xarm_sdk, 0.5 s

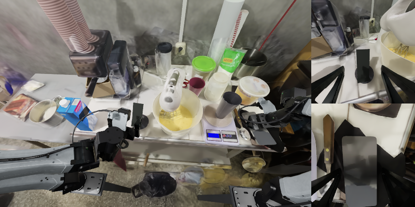R 319 -450 22, 25 4 -97, 17 -99 0, 96. L 248 164 144, 94 -18 -30, -19 -98 -2, 85. Camera -19 9 626, 58 9 -81, 9 -100 -4
right.set_servo_cartesian([319.0, -450.2, 22.2, -179.9, -15.0, 9.8])
right.set_gripper_position(828)
left.set_servo_cartesian([248.2, 164.3, 144.0, -175.6, -72.5, -15.4])
left.set_gripper_position(733)

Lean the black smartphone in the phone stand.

right.set_servo_cartesian([318.0, -448.0, 19.6, -179.7, -14.6, 10.1])
right.set_gripper_position(829)
left.set_servo_cartesian([248.3, 164.2, 144.2, -175.8, -72.5, -15.2])
left.set_gripper_position(737)
